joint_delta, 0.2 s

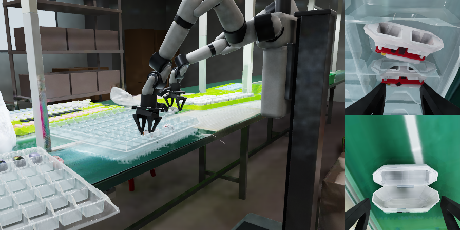R joints -60 -10 -72 -41 8 53 -53, 518 23 14, 0 0 -100, 97 -24 0, 79. L joints 13 128 -17 -120 15 6 -34, 274 513 25, -1 17 -99, -99 -11 -1, 39. Camera -451 1287 304, 60 -77 -20, -79 -61 -1

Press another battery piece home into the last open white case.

R501502500500501500499501 L486510488494503495502489
